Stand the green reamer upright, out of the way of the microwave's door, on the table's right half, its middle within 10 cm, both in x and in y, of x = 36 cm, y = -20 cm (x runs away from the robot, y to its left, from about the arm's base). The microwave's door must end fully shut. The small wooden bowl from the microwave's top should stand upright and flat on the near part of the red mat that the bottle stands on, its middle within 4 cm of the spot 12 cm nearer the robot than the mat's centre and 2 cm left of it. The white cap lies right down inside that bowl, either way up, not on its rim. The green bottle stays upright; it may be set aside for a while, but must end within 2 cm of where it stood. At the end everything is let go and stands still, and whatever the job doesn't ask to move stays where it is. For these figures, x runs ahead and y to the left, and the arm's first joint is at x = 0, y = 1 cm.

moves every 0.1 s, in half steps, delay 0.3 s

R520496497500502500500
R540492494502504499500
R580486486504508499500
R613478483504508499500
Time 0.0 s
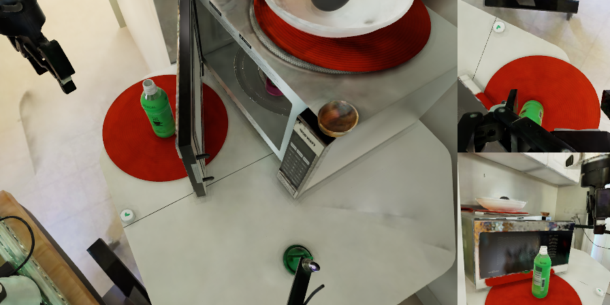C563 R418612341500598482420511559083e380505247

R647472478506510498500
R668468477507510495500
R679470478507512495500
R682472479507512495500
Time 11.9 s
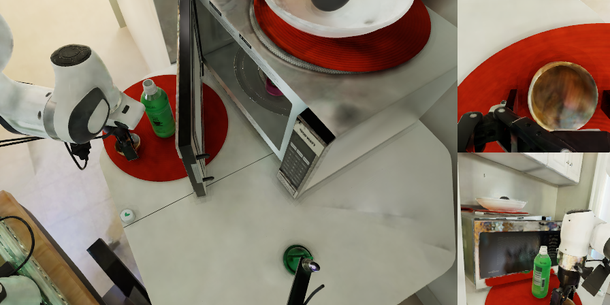C563 R430687348500600500457500590083e412525292

R501496496
R501496496
R501496496
R499496496
R499496496
R499496496
R499496496
R499496498
R499496498
R499496498
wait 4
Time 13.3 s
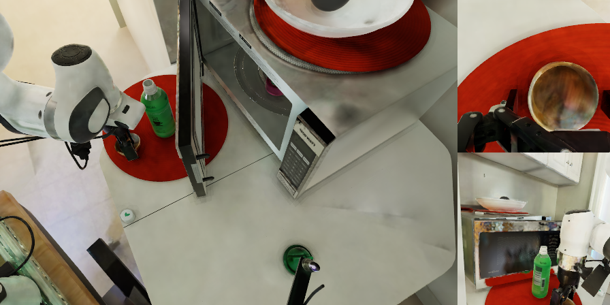C563 R430687348500600499457500590083e411525292

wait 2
R499478498
R499458498
R500434487
R502416476
R508422435501498504500
R513434402500496506500
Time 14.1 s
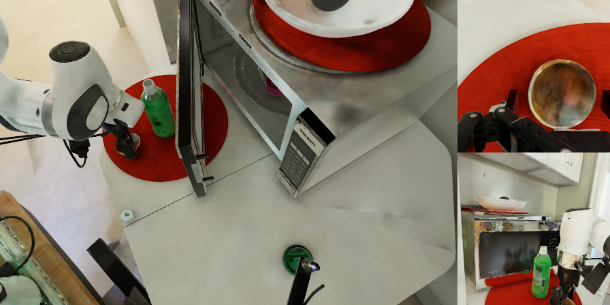C563 R430684348500600499457501590083e411524290

R517454360498494507486
R521468335498494507486
R521482322499492509474
R521490324501492508484
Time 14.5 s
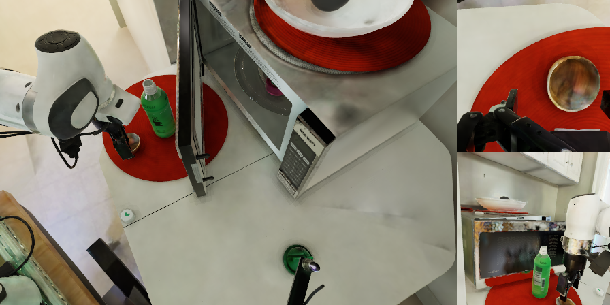C563 R432673337499600498457501590080e407516278

R522496349502492506486
R521502375503492503493
R517502413506494500500
R517504441506496500500
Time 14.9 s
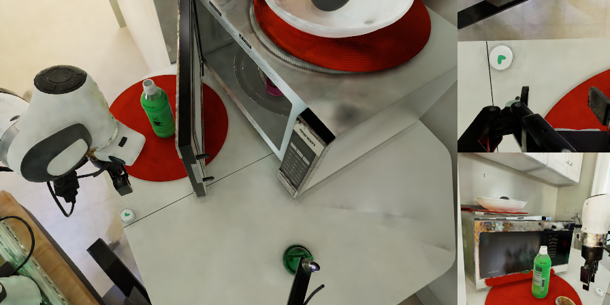C563 R434673313493600494454502589058e405511268

R517500470508496497500
R518498491508498497500
R518498502509498495500
R517498507507498495500
